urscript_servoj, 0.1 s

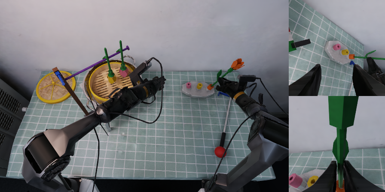R joints -28 112 -58 -65 -45 54, 486 -399 138, 90 24 -37, 16 -96 -24, 7. L joints -45 102 -84 15 23 -84, 383 -68 250, 64 -50 -59, 14 -67 73, 39. Camera -17 -15 849, 50 1 -87, 1 -100 0
servoj([-0.4856, 1.9560, -1.0170, -1.1409, -0.7838, 0.9456]) # right
rq_move(237) # right
servoj([-0.7900, 1.7724, -1.4662, 0.2696, 0.3930, -1.4630]) # left
rq_move(156) # left

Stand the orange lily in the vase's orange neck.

servoj([-0.4817, 1.9763, -1.0257, -1.1473, -0.7877, 0.9515]) # right
rq_move(255) # right
rq_move(153) # left
